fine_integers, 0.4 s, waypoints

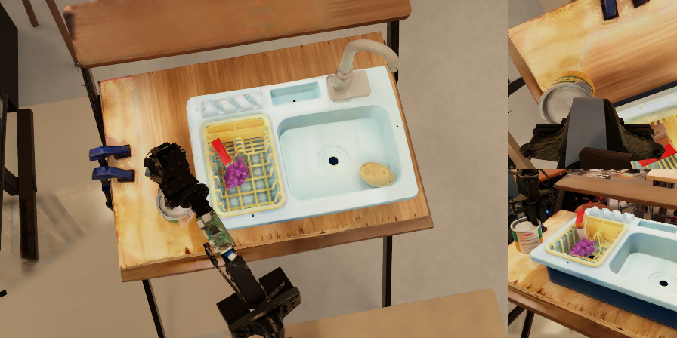R 343 128 119, 2 2 -100, 93 -36 1, 8. Camera 0 51 1253, 30 -5 -95, -16 -99 0
34294,12786,11939,-25861,-17768,-460,838

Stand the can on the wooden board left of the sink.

34122,13210,8000,-25714,-17929,-12,0
